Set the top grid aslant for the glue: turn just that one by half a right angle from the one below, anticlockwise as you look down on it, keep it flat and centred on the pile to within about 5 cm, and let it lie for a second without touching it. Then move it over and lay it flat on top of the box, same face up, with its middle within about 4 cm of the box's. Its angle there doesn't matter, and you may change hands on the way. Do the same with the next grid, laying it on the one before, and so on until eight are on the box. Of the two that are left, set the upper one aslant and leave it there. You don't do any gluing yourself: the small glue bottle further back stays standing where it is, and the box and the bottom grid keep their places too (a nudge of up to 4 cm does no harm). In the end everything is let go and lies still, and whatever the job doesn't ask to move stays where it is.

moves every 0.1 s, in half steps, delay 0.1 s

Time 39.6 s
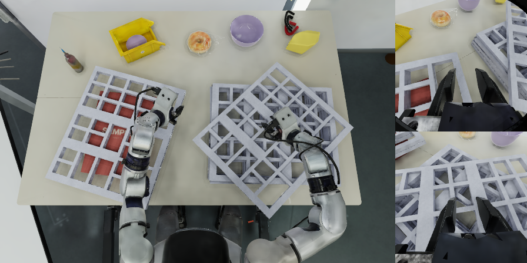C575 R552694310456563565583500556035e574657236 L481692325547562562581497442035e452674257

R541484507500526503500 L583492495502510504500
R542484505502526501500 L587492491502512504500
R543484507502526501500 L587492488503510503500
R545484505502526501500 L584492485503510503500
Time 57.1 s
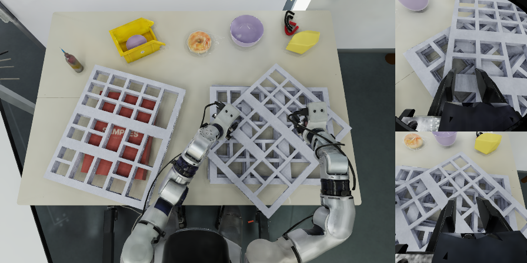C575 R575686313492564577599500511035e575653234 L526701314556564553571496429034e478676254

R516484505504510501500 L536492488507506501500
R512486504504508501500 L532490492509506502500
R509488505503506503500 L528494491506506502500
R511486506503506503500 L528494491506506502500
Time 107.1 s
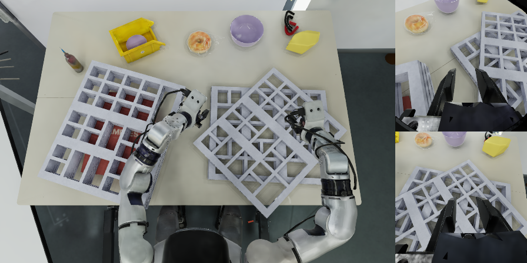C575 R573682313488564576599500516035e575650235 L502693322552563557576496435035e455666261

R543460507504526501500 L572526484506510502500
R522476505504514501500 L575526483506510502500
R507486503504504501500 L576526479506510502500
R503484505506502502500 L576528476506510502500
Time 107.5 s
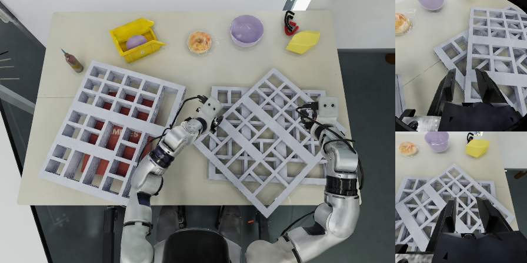C575 R579678314498564577600499503035e574648236 L515699319555563555573496431035e461670260

R503484505506502502500 L551514485506508502500
R503484505507502501500 L547510486506506502500
R501486506 L544512487506506502500
R500490503 L553512481504508501500
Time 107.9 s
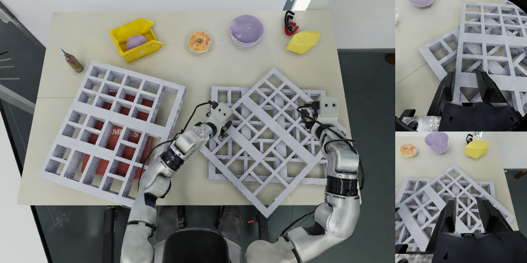C575 R579677314499563578600500502035e574648236 L522704316555564554571497430035e467672259

L538506487504508501500
L532502489506506502500
L532498489507506501500
L536500488507508501500
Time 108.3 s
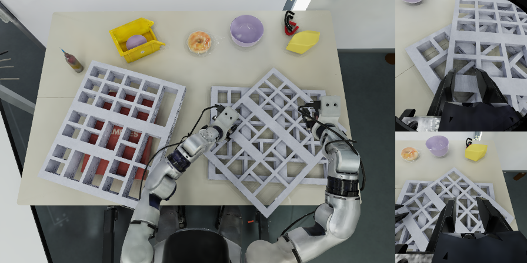C575 R580676314499562579600500502035e574648236 L527707314556564553570496429035e470672258

L533500488507508501500
L526500490506506502500
L527498489504506501500
L527500489504506501500
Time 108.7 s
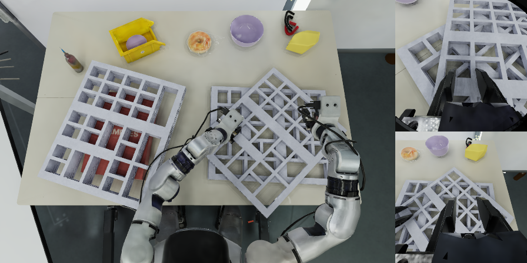C575 R580676314499562579600500502035e574648236 L530708313557563552570497428035e472673258

L528498491507506501500
L523494493507506501500
L518492494506506502500
L515492494504506501500
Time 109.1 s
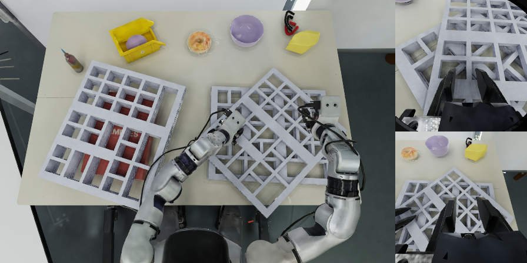C575 R580676314499562578600500502035e574648236 L532709312557563552569497428035e474673257

L515490494504506501500
L518490494504506501500
L518490494506506502500
L514490496504506501500
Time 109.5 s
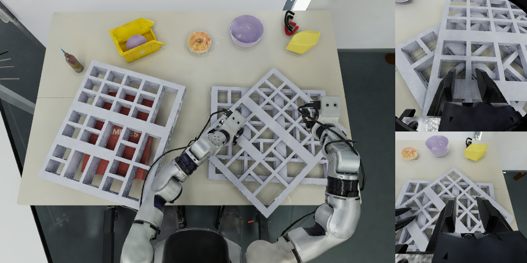C575 R580676314499562578600500502035e574648236 L533709312557564552569497428035e474673257

L507492498
L506494499
L503496500
hold
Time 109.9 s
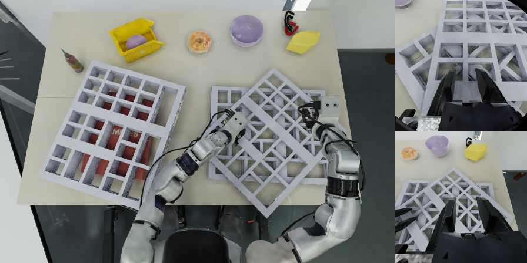C575 R580676314499562578600500502035e574648236 L534708311558563552567498426035e475673257

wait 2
L500516500
L501534498500498500500
L497532500
L497522497
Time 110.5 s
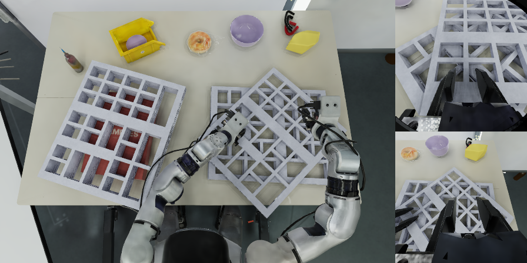C575 R580676314499562578600500502035e574648236 L534711311558562552568499426035e475673257

L498508499500498500478
L497508500499498502478
L497508497497500500487
L497510497
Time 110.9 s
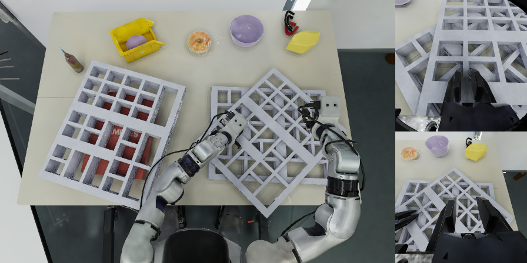C575 R580676314499562578600500502035e574648236 L534711312558562553568499427015e475674256

L500508497
L497508497
L496506499
L497504497499498502487
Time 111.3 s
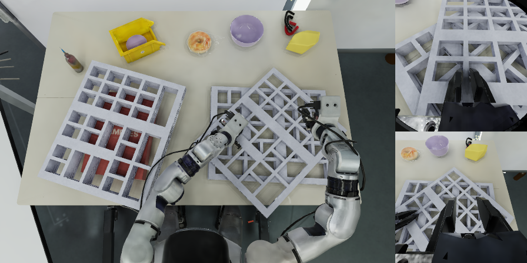C575 R580676314499562578600500502035e574648236 L534712312558562553568498427014e476674256

L500504497499500502487
L498506496499500502492
L497504497499500502493
L498504499499500502493
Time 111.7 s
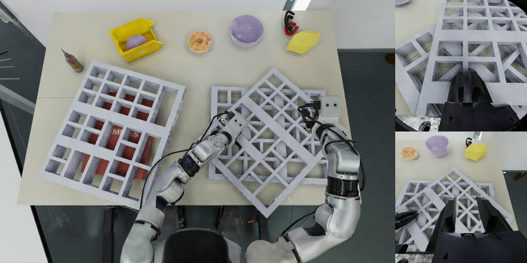C575 R580676314499562579600500502035e574648236 L534712311558562553568499427008e475674256

L500478497
L497452500
L503424497
L507402503502500494493
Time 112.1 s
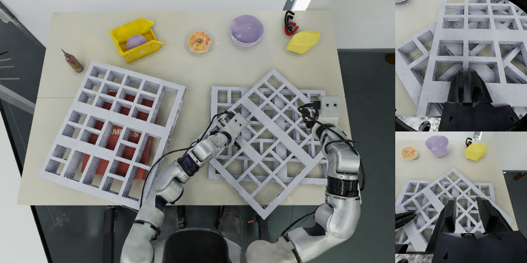C575 R580676314499562578600500502035e574648236 L533710311555565552568500427008e475673257

L513394503505500491493
L510396503502500491493
L510396503502500491493
L507400503502500491493
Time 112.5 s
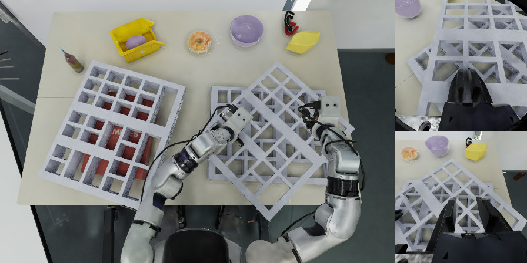C575 R580676314499562578600500502035e574648236 L533695311556565552568501427008e474666259

L484432513501498493493
L463462524502494494493
L444476532503494493493
L441476532505494491493
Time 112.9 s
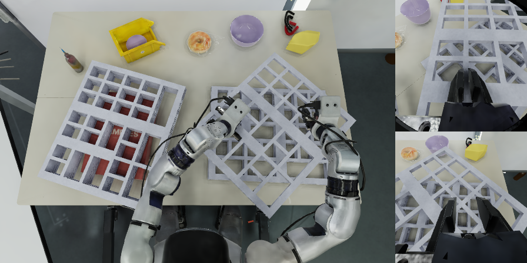C575 R580676314499562578600500502035e574648236 L528687313554566553570501429008e472661261

L439474531503494493493
L444476525503496493493
L440476526505494491493
L439476528506494492493
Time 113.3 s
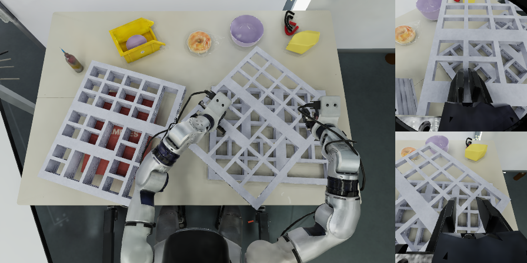C575 R580676314499562578600500502035e574648236 L515687318551566556574500432008e464662262

L439474525506494492493
L434474524505494494493
L433476523505494494493
L435476520507494495493
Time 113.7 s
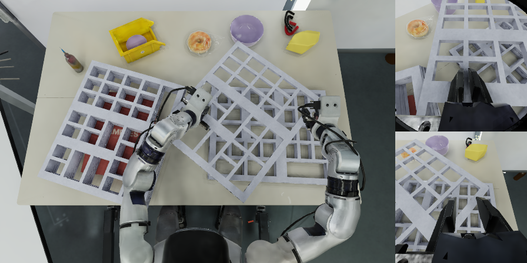C575 R580676314499562579600500502035e574648236 L502687322549566557577499436008e456662262

L430476520508492493493
L432474520509492495493
R493516502 L431474519509492495493
R486530504 L429472518509492495493
